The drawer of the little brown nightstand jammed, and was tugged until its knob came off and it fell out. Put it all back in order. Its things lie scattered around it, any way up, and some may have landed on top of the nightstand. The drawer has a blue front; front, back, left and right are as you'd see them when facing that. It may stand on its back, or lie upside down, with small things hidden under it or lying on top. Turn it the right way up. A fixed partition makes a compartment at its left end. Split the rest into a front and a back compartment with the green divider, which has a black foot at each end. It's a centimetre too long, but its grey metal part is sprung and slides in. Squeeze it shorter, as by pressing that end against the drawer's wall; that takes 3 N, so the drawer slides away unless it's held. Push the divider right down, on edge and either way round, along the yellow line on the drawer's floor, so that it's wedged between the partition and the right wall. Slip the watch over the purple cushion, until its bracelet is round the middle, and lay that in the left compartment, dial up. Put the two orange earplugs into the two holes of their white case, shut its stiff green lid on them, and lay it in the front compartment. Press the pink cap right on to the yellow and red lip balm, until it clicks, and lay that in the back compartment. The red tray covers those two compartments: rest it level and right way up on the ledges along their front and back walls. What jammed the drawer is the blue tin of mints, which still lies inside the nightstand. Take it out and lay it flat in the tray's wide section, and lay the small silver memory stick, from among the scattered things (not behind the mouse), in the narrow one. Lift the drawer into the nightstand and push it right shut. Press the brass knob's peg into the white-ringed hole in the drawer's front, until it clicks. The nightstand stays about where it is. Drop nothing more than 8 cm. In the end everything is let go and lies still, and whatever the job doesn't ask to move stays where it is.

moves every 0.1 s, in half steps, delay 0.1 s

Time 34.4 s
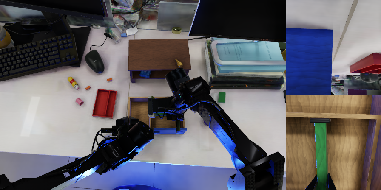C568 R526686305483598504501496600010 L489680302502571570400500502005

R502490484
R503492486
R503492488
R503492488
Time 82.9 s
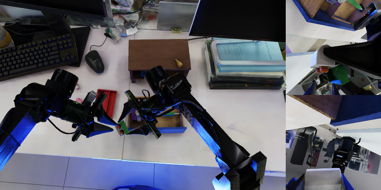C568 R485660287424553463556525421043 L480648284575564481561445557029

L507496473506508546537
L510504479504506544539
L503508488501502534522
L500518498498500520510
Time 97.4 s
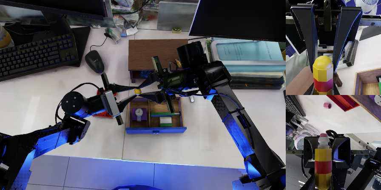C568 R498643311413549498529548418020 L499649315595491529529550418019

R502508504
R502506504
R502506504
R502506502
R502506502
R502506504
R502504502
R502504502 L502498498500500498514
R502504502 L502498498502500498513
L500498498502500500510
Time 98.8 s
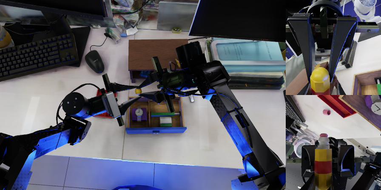C568 R498645312415552499530547417020 L500649313596491528528550418031

R500494496
R500492498
R498492498 L478504496
R500496500 L457506490
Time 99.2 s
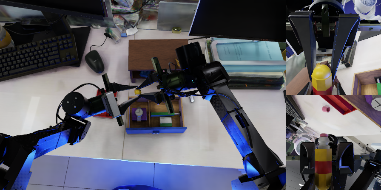C568 R498644312414551499529547417020 L498649314595492529529549418031

L437516490503504528500
L429526493503508556500
L430544499501508574500
L436562498496508581500
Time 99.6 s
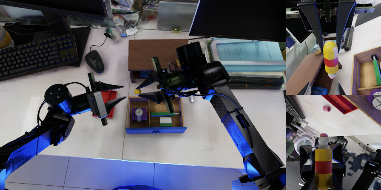C568 R498644312414551499529548417020 L485651315594517529514558420031

L435568494494508585500
L431564493496510585500
L429560493496510585505
L425558493496508585505
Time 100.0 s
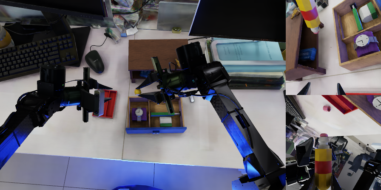C568 R498644312414551499529548417020 L472660316573563526480556419033

L425554495496508583500
L427550497496508583500
L425548497496508583500
L424546499496508583500
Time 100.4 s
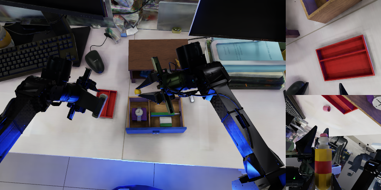C568 R498644312414551499529548417020 L459668317532592523452537421036

L422542502496506583500
L422540502498506583500
L438530500498504566505
L454520500497504549505
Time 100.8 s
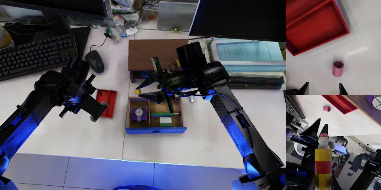C568 R498644312414551499529548417020 L445675318485596523437508423038

L474510501497502526500
L488504497497502512500
L498502496
L500502496
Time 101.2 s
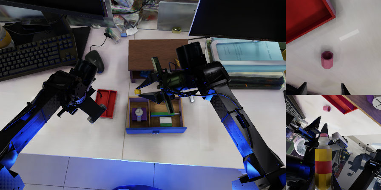C568 R498644312414551499529548417020 L443676318475594523436501423040

L498502496
L498502496
hold
hold
hold
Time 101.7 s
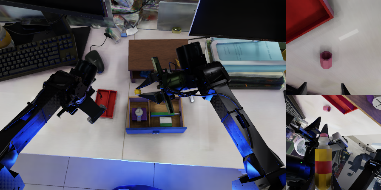C568 R498644312414551499529548417020 L442676318474594522435500424040

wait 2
L496514504
L493528507
L489548513
L486558517
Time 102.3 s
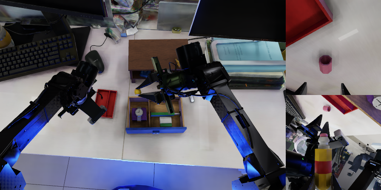C568 R498644312414551499529548417020 L442681318474594521435499424040

L488550517
L491540515
L495526511
L497520506
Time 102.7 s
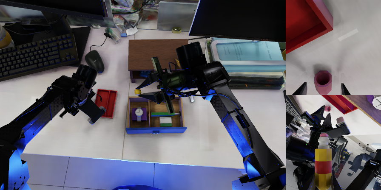C568 R498644312414551499529548417020 L439689321474594521435499424040

L498510504
L500506502
L500504500500500498460
L500502500500500498460
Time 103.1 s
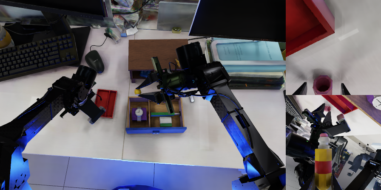C568 R498644312414551499529548417020 L439690321474594522435499424026

L500502500500500498475
L502504500500498498482
L502502500500498498482
L500502500502500498482
hold
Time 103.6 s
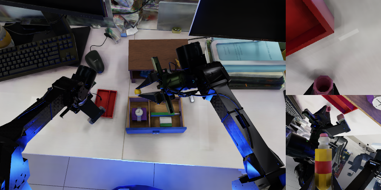C568 R498644312414551499529548417020 L439690321474594522435500424019

hold
hold
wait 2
L500486500
L500470498
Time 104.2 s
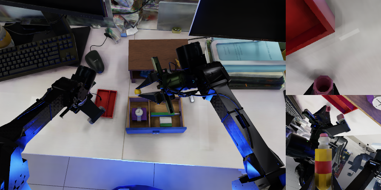C568 R498644312414551499529548417020 L439690321475594522435500424019

L522446498496500484490
L546428500497500466490
L572440499495498444490
L588460496490496433490
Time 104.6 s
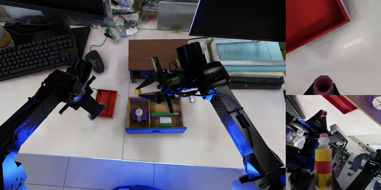C568 R498644312414551499529548417020 L448680322499598520437514423019

L596470495489496429490
L600468496489496427490
L600466500491496425490
L601464504491496425490
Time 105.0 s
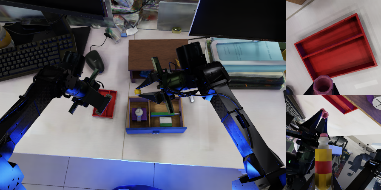C568 R498644312414551499529548417020 L463676322537592514450532420019

L601464504491496425490
L603464502491496423490
L603460502491496423490
L601456504493496422490
